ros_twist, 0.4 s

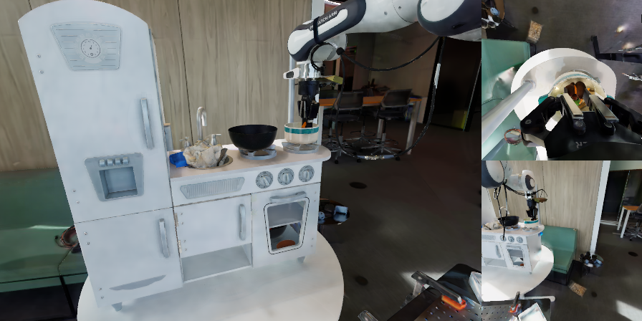R 679 -115 347, -1 0 -100, -94 33 1, 37. Camera -4 536 518, 84 -45 -31, -48 -88 -3

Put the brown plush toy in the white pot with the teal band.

twist: {linear: {x: -0.001, y: -0.001, z: -0.021}, angular: {x: 0.00, y: 0.00, z: 0.00}}
gripper: {position: 0.000}
